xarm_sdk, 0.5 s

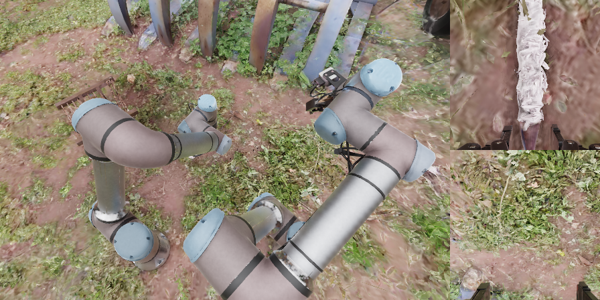R 374 -359 444, 45 -1 -89, 4 100 1, 88. L 551 57 37, 14 3 -99, 66 74 11, 42. Camera -145 -40 1075, 51 2 -86, 0 -100 -2
right.set_servo_cartesian([373.5, -358.8, 444.5, 179.4, 27.0, 177.7])
right.set_gripper_position(850)
left.set_servo_cartesian([550.9, 56.9, 36.8, 173.6, 4.7, 137.6])
left.set_gripper_position(412)

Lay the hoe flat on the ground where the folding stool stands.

left.set_servo_cartesian([550.5, 59.2, 30.6, 173.7, 4.7, 137.6])
left.set_gripper_position(411)
